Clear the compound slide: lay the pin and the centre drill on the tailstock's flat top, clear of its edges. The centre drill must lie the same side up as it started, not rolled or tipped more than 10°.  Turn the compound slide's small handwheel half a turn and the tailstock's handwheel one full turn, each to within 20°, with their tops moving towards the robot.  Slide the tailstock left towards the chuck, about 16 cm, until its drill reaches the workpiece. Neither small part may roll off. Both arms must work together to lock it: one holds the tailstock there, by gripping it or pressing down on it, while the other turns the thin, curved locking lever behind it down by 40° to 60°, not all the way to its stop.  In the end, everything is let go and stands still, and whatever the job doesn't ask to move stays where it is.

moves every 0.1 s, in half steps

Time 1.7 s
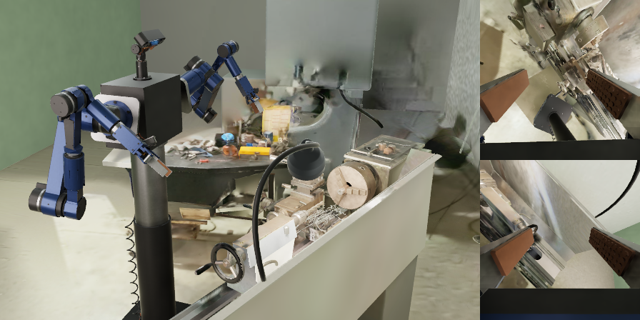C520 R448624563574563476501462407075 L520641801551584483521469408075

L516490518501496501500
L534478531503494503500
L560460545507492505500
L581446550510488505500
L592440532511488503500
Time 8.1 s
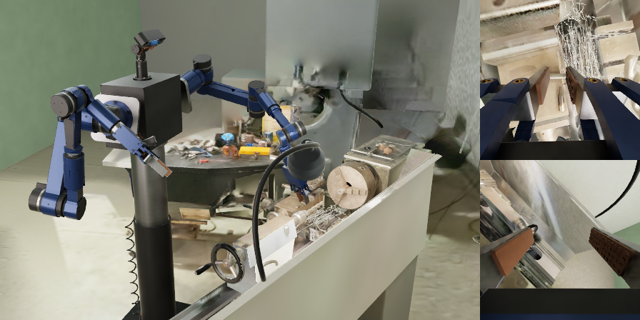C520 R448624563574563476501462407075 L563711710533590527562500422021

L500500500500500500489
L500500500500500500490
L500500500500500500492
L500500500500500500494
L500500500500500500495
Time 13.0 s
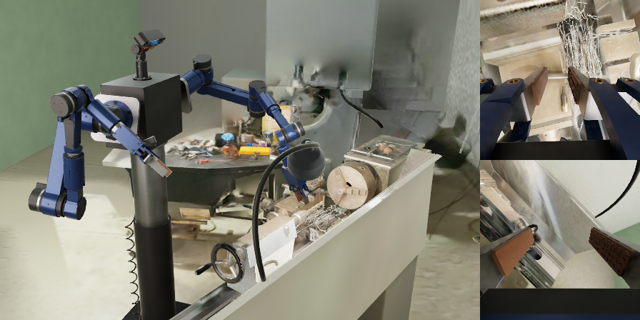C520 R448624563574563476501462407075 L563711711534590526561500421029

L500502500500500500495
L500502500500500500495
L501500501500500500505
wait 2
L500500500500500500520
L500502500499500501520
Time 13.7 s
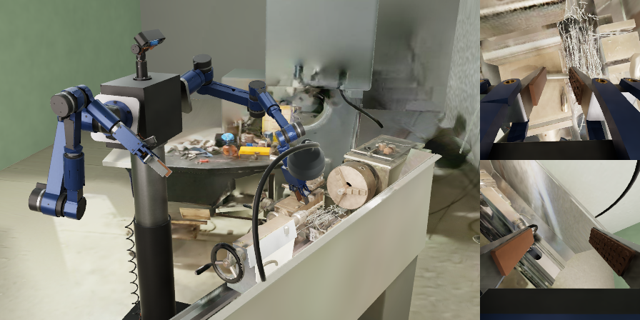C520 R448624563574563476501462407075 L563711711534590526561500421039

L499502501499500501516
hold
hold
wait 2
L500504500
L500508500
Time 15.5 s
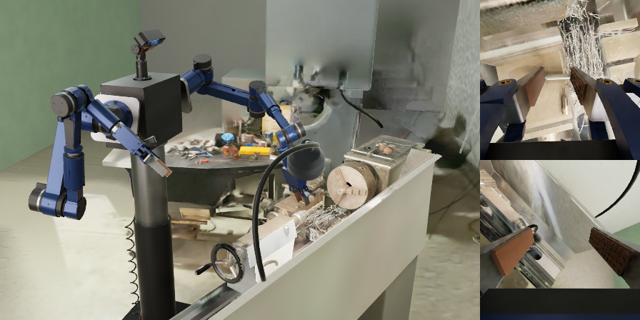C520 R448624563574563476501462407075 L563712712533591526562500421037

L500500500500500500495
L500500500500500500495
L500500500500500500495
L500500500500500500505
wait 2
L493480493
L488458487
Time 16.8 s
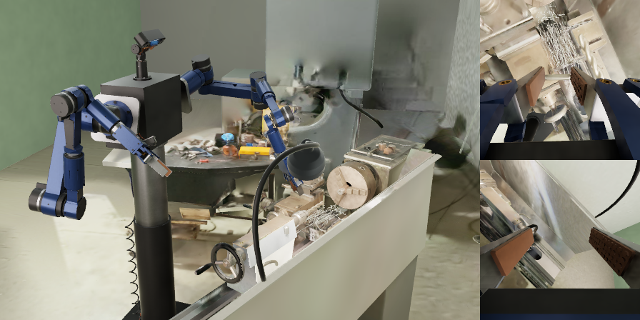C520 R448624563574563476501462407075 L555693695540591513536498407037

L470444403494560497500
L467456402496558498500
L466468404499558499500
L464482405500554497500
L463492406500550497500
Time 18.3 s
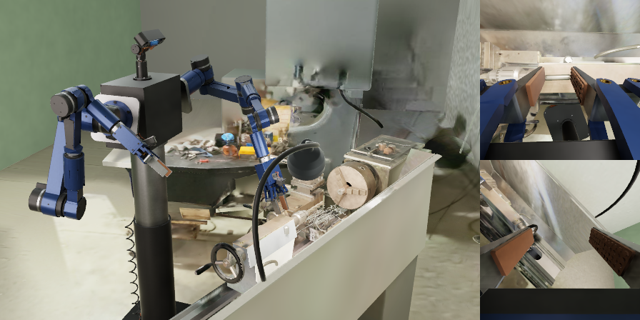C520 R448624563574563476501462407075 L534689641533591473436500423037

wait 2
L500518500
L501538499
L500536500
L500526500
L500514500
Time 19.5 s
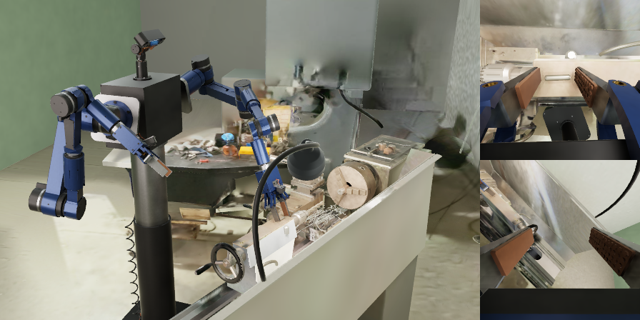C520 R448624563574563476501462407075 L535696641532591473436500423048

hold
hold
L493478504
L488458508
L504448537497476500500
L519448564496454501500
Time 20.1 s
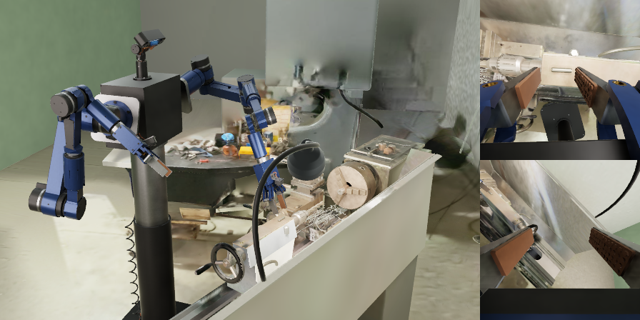C520 R448624563574563476501462407075 L533689647534591476447498415048

L532460579496446501500
L540474585494440503500
L539490587496440501506
L539500587499438501506
L535512585500438503506
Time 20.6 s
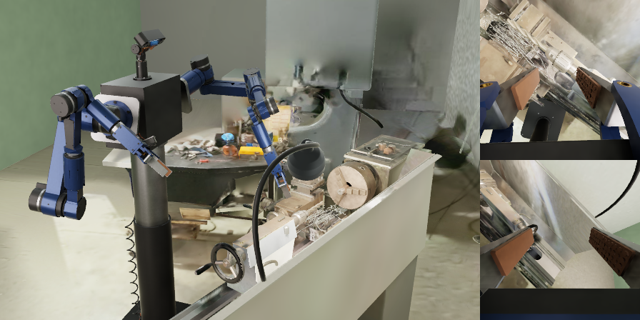C520 R448624563574563476501462407075 L543684669541591495501494400053

L532522585501438501500
L528534583503440500500
L525540577504442502500
L522544575506444503500
L522546572507446502500
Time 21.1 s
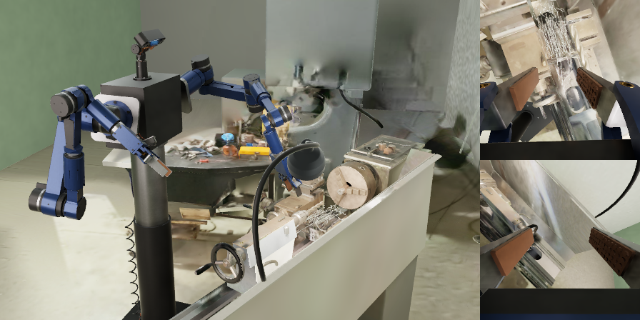C520 R448624563574563476501462407075 L552693691536591521555497416054

L517540560506456500500
L511534550504464502500
L506518527501480501500
L501506507
hold
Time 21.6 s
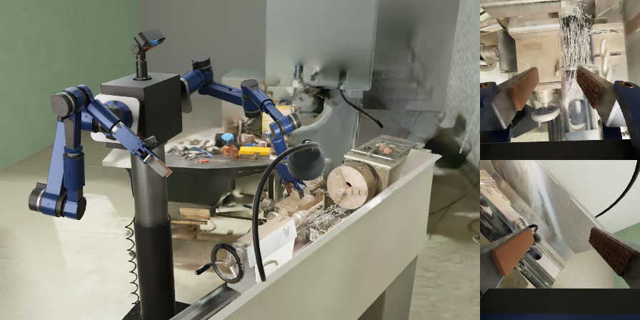C520 R448624563574563476501462407075 L553699699530591530571500430054

hold
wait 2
L504516504500502500495
L508530509500502500495
L511542515500502500495
L512548516500504500489
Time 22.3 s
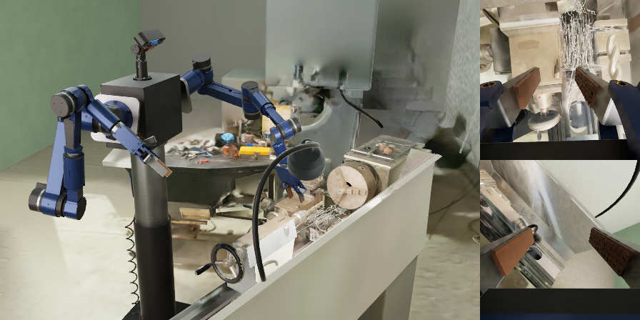C520 R448624563574563476501462407075 L554704701530591529570499429050

L512544516501502501489
L511536515501500501489
L505524509500500500489
L500514503500500500489
L500506500500500500489
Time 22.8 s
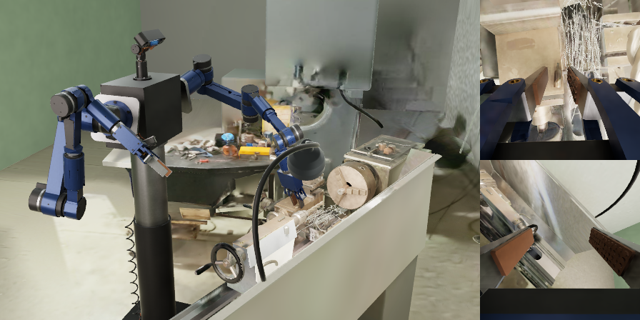C520 R448624563574563476501462407075 L557712703530591529570500428027

L500502500500500500489
L500500500500500500489
L500500500500500500489
L500500500500500500491
L500500500500500500493
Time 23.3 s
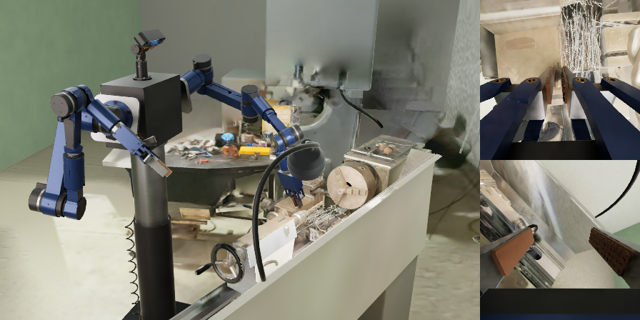C520 R448624563574563476501462407075 L557712703530591529570500428010

L500500500500502500495
L500500500500500500495
L500500500500500500495
L500500500500500500505
hold
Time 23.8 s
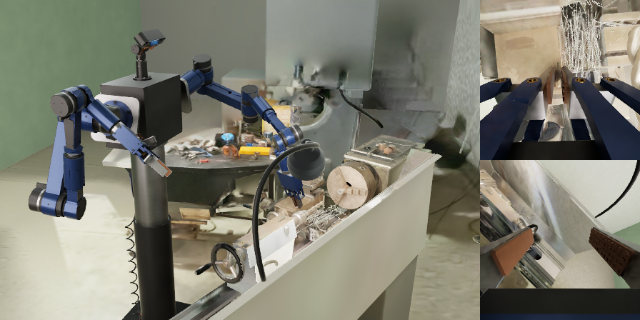C520 R448624563574563476501462407075 L557712703530591529570500428009

hold
hold
L493480493
L488460487
L481440474500508500500
L479430465499514499500
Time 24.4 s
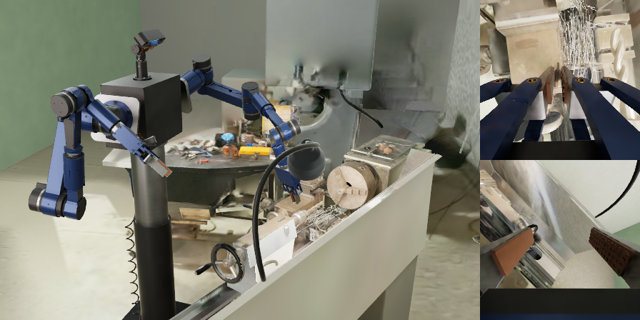C520 R448624563574563476501462407075 L553704700531591528567500426009

L474434442496536498500
L471442424496556501500
L471448418494562503500
L471452418493562501500
L471458418494562500500
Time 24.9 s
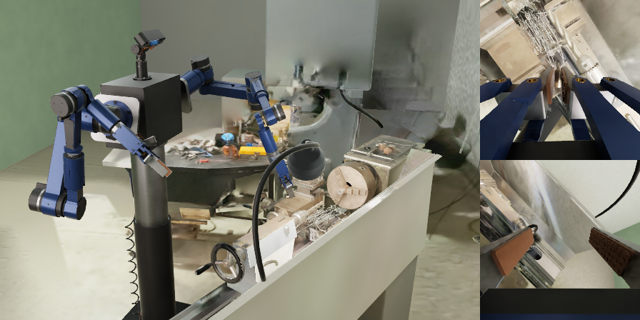C520 R448624563574563476501462407075 L545690680539592506520497402009

L470466417497562500500
L465476415497562500500
L464482414497562500500
L462492415499560499500
L462498415500558497500
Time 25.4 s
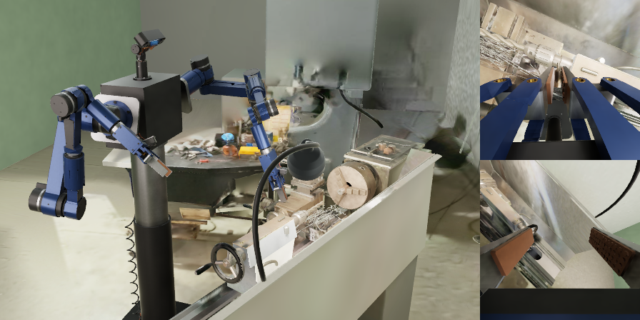C520 R448624563574563476501462407075 L536686657535592482462496408009

L462506418502556496500
L462512418502552496500
L462516421502550496500
L461518422500550497500
L466516433500542497500
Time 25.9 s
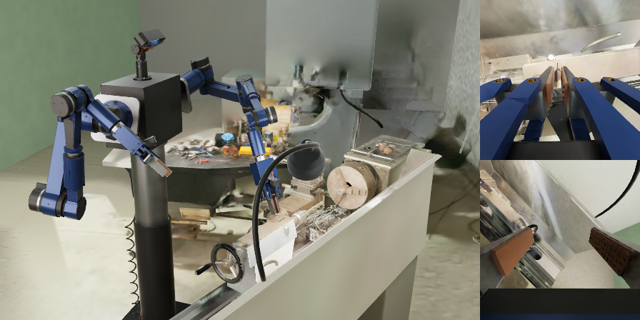C520 R448624563574563476501462407075 L527688635526591467422500437009

L473514446500534497500
L484508471501518499500
L493504493
hold
hold
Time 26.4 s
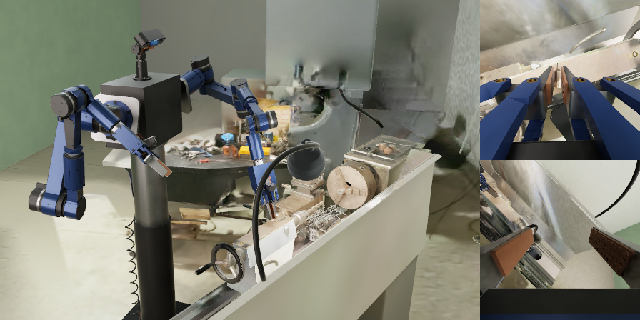C520 R448624563574563476501462407075 L524689630523590464415500447009

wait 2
L499516501
L499532501
L497532503
L499524501
L500512500
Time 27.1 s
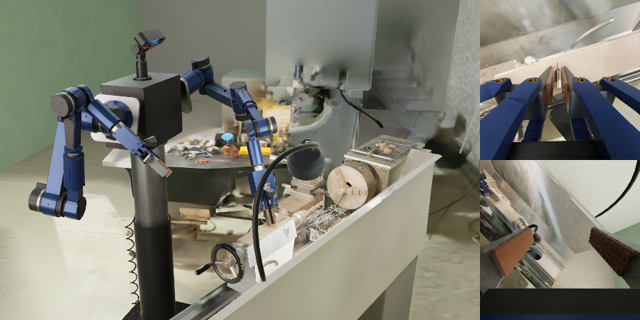C520 R448624563574563476501462407075 L524695630523591465416500446009

L499504501
L500500500500500500514
L500500500500500500513
L500500500500500500511
hold
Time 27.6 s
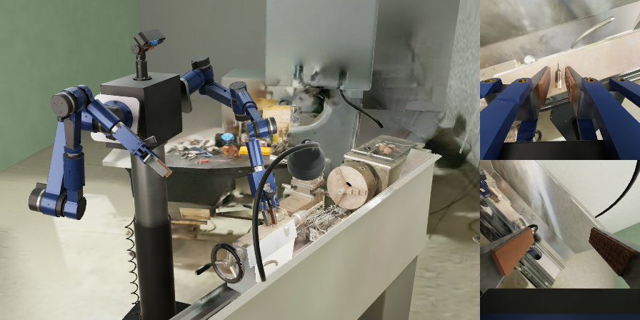C520 R448624563574563476501462407075 L524695630523591465416500446021

hold
hold
R498504483513508496500 L496480504
R496506469529516493500 L491462508
R492514450547528489500 L492458527500480503500
R491522435560536486500 L491462546501460507500
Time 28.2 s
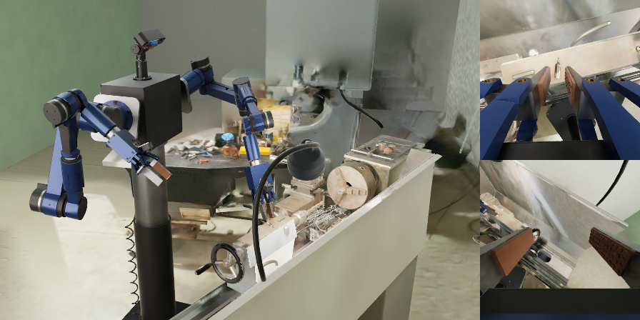C520 R447626555574564480484488402075 L521690635524592468422498437021

R491530435564536487500 L495478554503452506500
R491534437566536489500 L498494554503448506500
R493540442566536489500 L495502554502448509500
R491548446565534491500 L494502552502448509500
R491554451567534496500 L495502554504448507506
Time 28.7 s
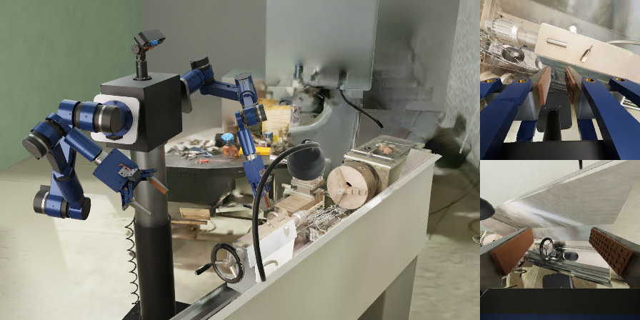C520 R445637539576564494454548425075 L520689650529594484463496407021

R495556456567534496500 L495502554504448507506
R499560463568532497500 L495506554502448509507
R497566467569532499500 L495508554502446509505
R501568475568532500500 L494516552501446507506
R499572482568530503500 L495522551501446507505
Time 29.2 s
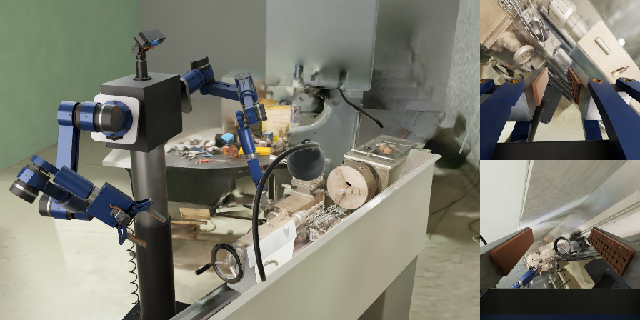C520 R444654530578562511440578486075 L519690664527596500514496401029

R503574489569528504483 L495532554501446507505
R506576495569528507483 L495540551501446504500
R507578505570526509487 L494554549500448503500
R508578512570524511500 L494566546500450503500
R512576519572524513500 L495572542499456501500
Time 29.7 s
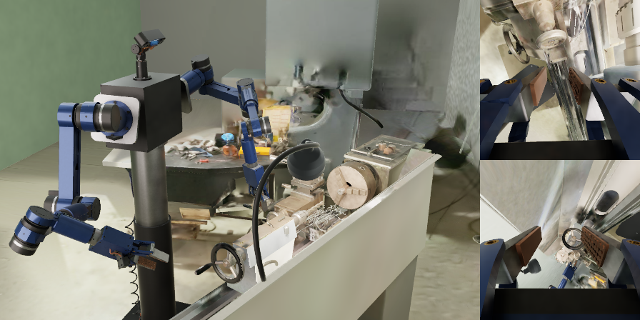C520 R445672530578556528438564545056 L517702675521597511556497417032

R513576526570522514500 L494574535497460500500
R513576535569518516500 L495566529500468500500
R515572540570518517500 L496554525500474500500
R518568549573516520500 L495530513500486500500
R519566556571514521500 L498508504
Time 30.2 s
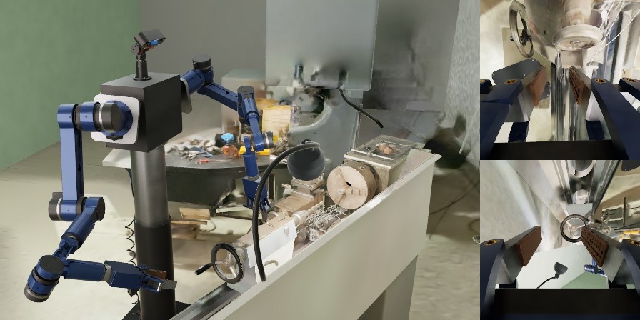C520 R449694541577541549446502584056 L517717683517597516577497436032

R520562563570510523500
R520558569571508524500
R521550576571506524500
R521546582570504526500
R518536573560500524500
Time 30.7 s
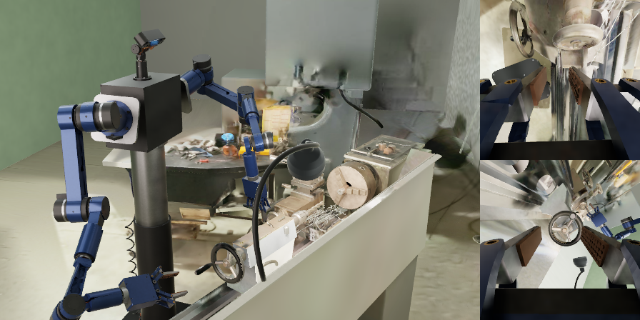C520 R454708560573521565459438567056 L517717683517597516577497436032

R516526564549498520500
R511516547536498516500
R508510536526498511500
R503504519513498505500
R503500506
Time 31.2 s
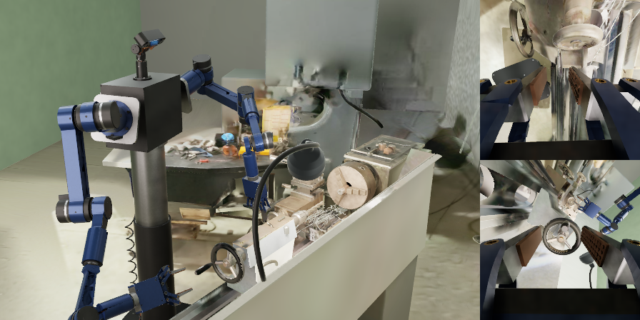C520 R457711570570512570466419548056 L517717683517597516577497436032

hold
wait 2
R505500506500500500495 L501508501
R509500513500500500495 L503516503
R516500520501500501495 L504524502
R519500523501502501492 L506528503
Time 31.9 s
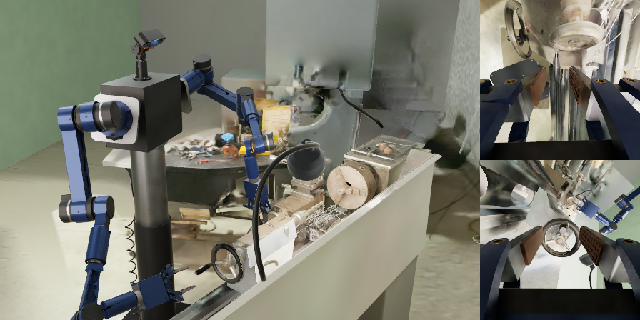C520 R459711573570511570466419547051 L518720683517597515577496436032

R520500525501500499495 L504530504
R522500526501500499492 L504530504
R522498524500500500492 L503526503500500500495
R520500525500500500495 L503522503500500500495
R517500522500500500492 L501512501500500500495
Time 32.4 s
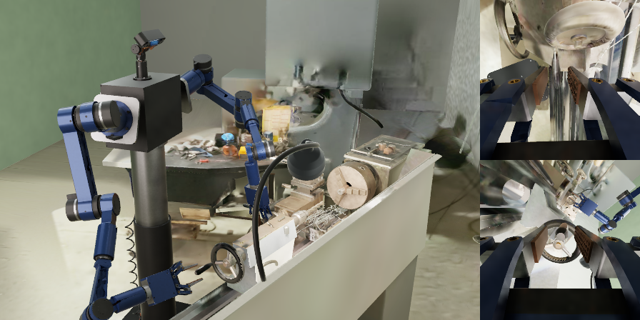C520 R464711579570511570465419547039 L519726684517597515577496436028

R515500519501500501492 L500502500500500500492
R511506509492498494492 L503502497500500500495
R506512500484496485492 L507504496500500500492
R509520492473492476492 L509508495499500499492
R513526488463490469495 L509508492499500499495
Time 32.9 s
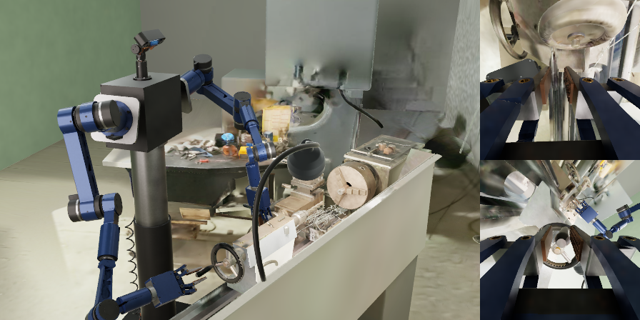C520 R467715580569513572453433557026 L520728683518597515577496436017

R521528481452488460500 L509510492499500499495
R525530477444488454500 L510512493497500497500
R531524472443490452500 L510512493
R535518470443490452500 L510512493497500497500
R538510468444490451500 L510510493
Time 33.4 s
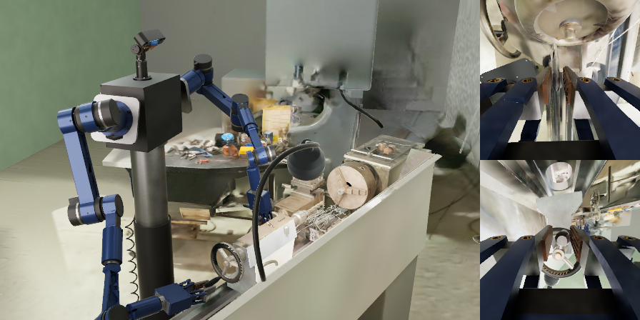C520 R475721574569520570429497570025 L522731681520597513576493436015

R538502468444492451500 L510508493
R537492466447492451500 L512506492496500496500
R537486469447492451500 L512506489493500493500
R537476469448494450500 L514504492492500491500
R532470473450492448500 L512500492491500490500
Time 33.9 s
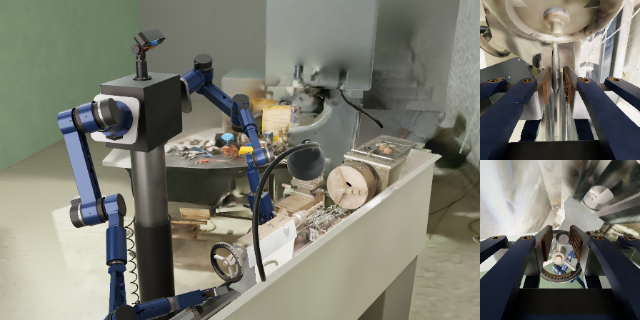C520 R484719566574520565439562550025 L525733679525596508576486436015

R528464477450492448500 L514498492492500488500
R524458478450490446500 L514496492492500488500
R516454485450488446500 L512494492491500490500
R512452489450488448500 L513494493491500490500
R504452499448488447500 L513492493492500488500
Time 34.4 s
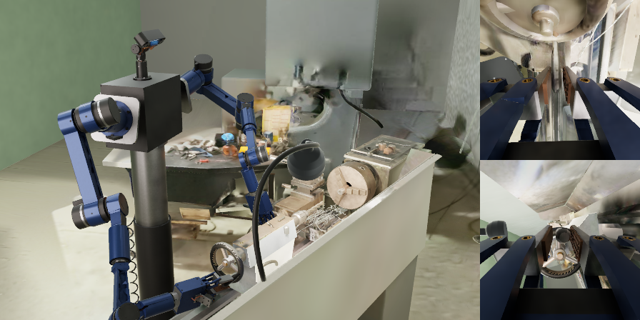C520 R489707562575513565480598504025 L528732677535594500574473438015

R499450501448486447500 L510490493492500488500
R491452508447484448500 L509488495491500490495
R487454512447484448500 L509486495491500490495
R480460516445484450500 L507486496492500488495
R475466520443484449500 L507486496492500488500
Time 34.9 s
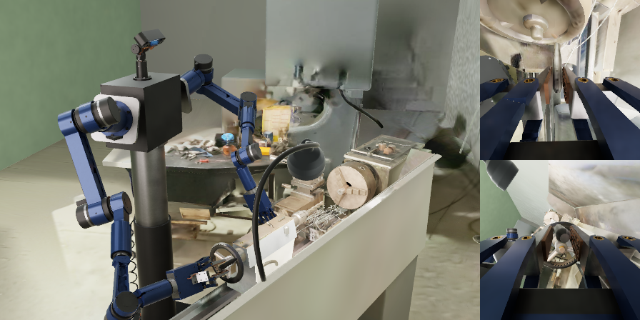C520 R485695564571512570531583455025 L530729675544589493570461441013

R472472526443484449500 L504486496491500490500
R469478528443484449500 L503484497489500488500
R466488531443486452500 L503484497489500488506
R465494532443488452500 L501484499492500488500
R463504534444490454500 L503484500492500488500
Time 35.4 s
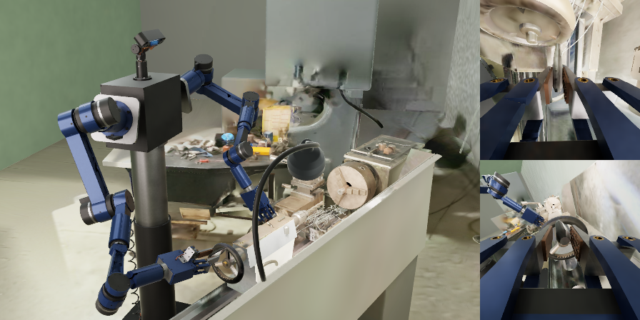C520 R476691572568518571567524430025 L530725674553583485566448446013

R463512534447490454500 L499484499491502490500
R465520532455492460500 L499484501491502490500
R468526530459494464500 L499484501491500490500
R471534527464496470495 L496486501491500490500
R472538523471496475495 L494486503492500488500
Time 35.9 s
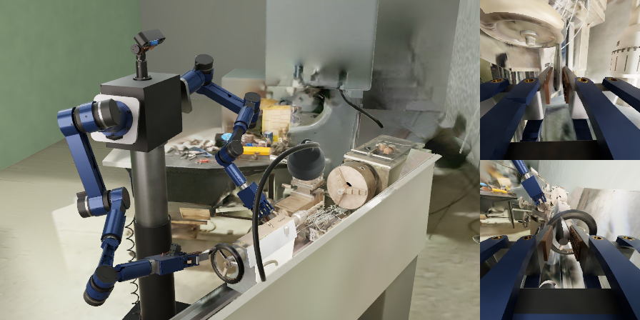C520 R469695578571522567571473434024 L530721675560577478561438450012

R478540517480498481492 L494488503493500490500
R485542514486498485494 L494490503493500493500
R491538508492498491500 L497492503493500493500
R496534504496500496500 L497494503495500494500
R499530501 L496496501
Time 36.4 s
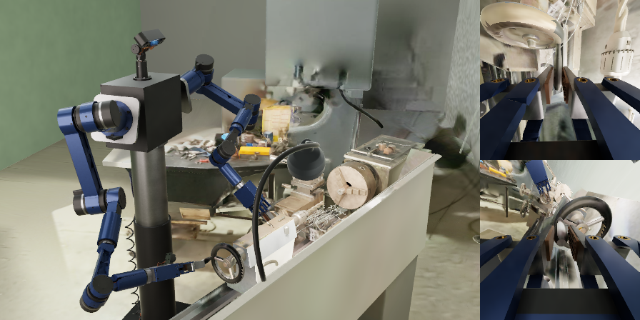C520 R465705581573521566567455441020 L529718675566570474556431454012

R500528500500500500506 L497496500497500497500
R501524499
R501518499
R501514499
R501510499
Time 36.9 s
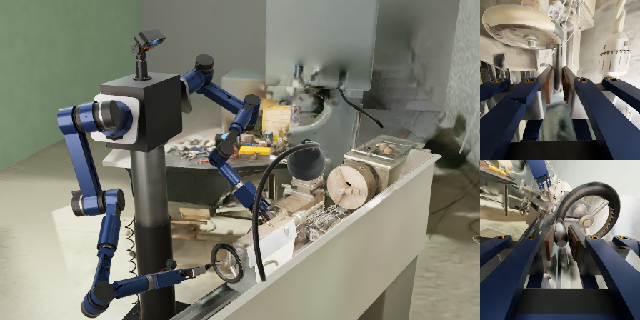C520 R466711580573521566566454441020 L529718676567569473555430455012

R500506500
hold
hold
hold
R497502500499500501517 L500500500500500500516
R497502500499500501517 L501500501500500500516
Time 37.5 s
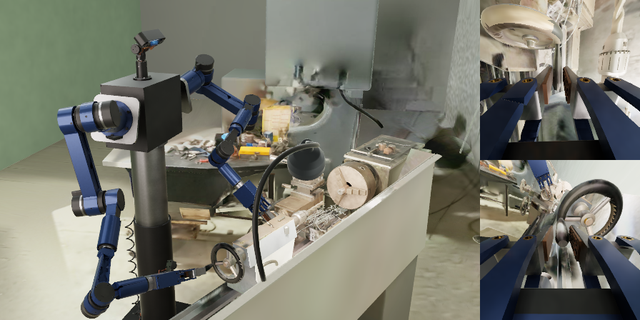C520 R466711581572521566567454441028 L529718675567569473555430455019

R500502500501500501512 L499500501500500500513
R500500500 L499500501
R492492494 L488488505
R486486488 L476476509
R482478481500500503500 L477456510500504506515
